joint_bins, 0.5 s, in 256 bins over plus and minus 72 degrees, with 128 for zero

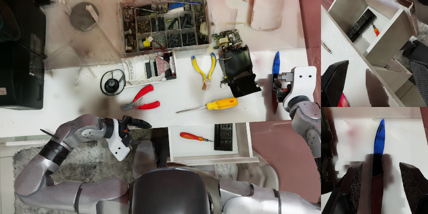R joints 66 -95 -68 -15 107 36 -14, 272 -332 69, 69 -12 -71, -7 -99 10, 41. L joints -39 92 -54 -21 -17 -43 -47, 142 85 22, -18 -76 -63, -62 58 -53, 70. Camera 151 -6 703, 11 5 -99, -6 -100 -5

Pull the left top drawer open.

128 128 128 128 128 128 128 125 148 153 121 144 145 102 161 218
